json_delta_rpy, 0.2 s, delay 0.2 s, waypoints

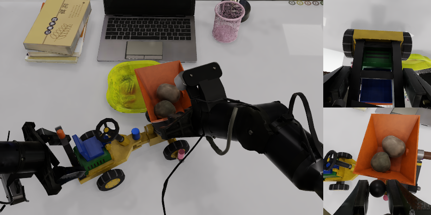R 345 -81 196, 53 45 -72, 47 -86 -19, 22. L 307 147 109, 36 -63 -69, 87 49 0, 66. Camera 6 -37 726, 56 -1 -83, -1 -100 0

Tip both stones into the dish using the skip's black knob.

{"right": {"position": {"x": 5.6, "y": -9.4, "z": -0.1}, "rotation": {"roll": -1.0, "pitch": 0.0, "yaw": -0.6}, "grip": 0.14}, "left": {"position": {"x": -0.1, "y": -0.1, "z": 0.0}, "rotation": {"roll": 0.2, "pitch": 0.0, "yaw": 0.1}, "grip": 0.66}}
